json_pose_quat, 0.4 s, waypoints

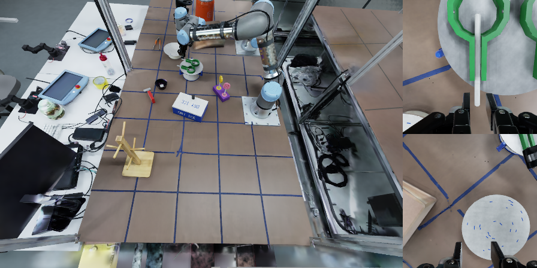R 601 -217 261, -1 0 -100, 63 78 -1, 36. L 583 -28 126, 0 0 -100, 33 94 0, 22. Camera 467 1124 1014, -4 -47 -88, -100 -2 5
{"right": {"position": [0.601, -0.217, 0.261], "rotation": [0.002, -0.332, -0.943, 0.002], "gripper": 0.036}, "left": {"position": [0.583, -0.028, 0.126], "rotation": [0.002, -0.169, -0.986, 0.000], "gripper": 0.022}}

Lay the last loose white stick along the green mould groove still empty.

{"right": {"position": [0.602, -0.217, 0.261], "rotation": [0.002, -0.333, -0.943, 0.002]}, "left": {"position": [0.583, -0.028, 0.164], "rotation": [-0.002, -0.169, -0.986, 0.000], "gripper": 0.073}}
